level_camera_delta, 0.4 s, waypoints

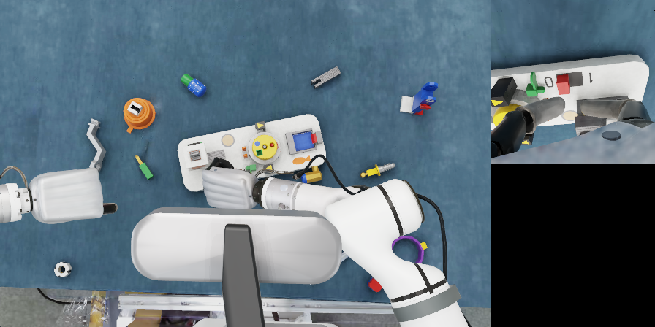R -35 1042 130, -3 96 27, -100 -1 -8, 15, tips 0 96 120, -16 111 149, -14 79 81, -30 80 71, -46 83 61. L -272 898 56, 5 97 -24, 98 0 20, 25, tips 0 91 123, 20 116 146, 18 80 82, 34 81 71, 54 79 71. Camera 1120, 0 99 15, 100 0 0

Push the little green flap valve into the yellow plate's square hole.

R501512500500500499497l500500500 L500500500499500499505t500501499i500499500
